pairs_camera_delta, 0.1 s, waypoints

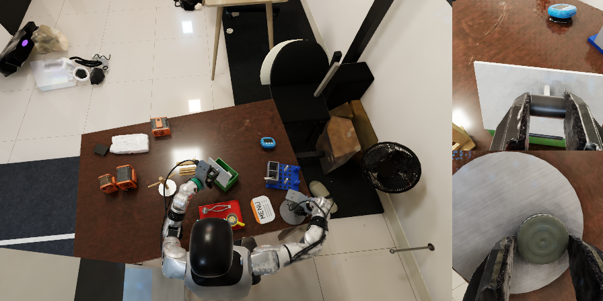R 330 260 1112, -29 27 92, 50 -78 39, 40. L -48 91 1058, 63 -41 66, 73 61 -32, 28. Camera 1135, -1 -46 -89

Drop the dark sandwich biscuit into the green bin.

R: position x=-1 y=+0 z=+0 rotation rx=+0.2 ry=-0.2 rz=+0.2 grip=-11 | L: position x=+0 y=+0 z=+0 grip=-7
